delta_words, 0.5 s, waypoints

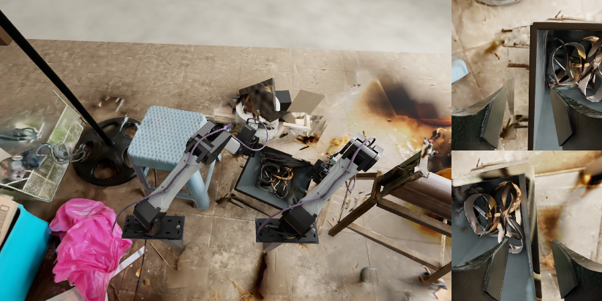R 428 1095 440, 4 82 57, 82 30 -49, 57. L 107 1066 580, 35 77 53, 90 -13 -42, 58. Camera 844, -1 88 48, 100 1 0

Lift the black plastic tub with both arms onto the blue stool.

R right 7 down 1 near 1 tipaway 1 ccw 6 tipleft 4 open 1 L right 15 down 22 away 3 tipaway 1 tipright 1
